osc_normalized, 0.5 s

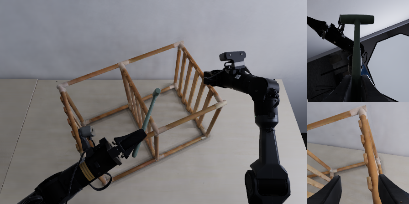R 490 -174 408, 65 48 -58, 41 -87 -27, 43. L 186 44 539, 62 -78 9, -34 -16 93, 12. Camera -33 -13 1056, 52 5 -85, 7 -100 -1

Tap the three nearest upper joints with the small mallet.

[-0.311, 0.283, -0.060, 0.223, 0.364, -0.235, 0.11, 0.004, 0.002, -0.002, 0.000, 0.000, 0.000, 1.00]
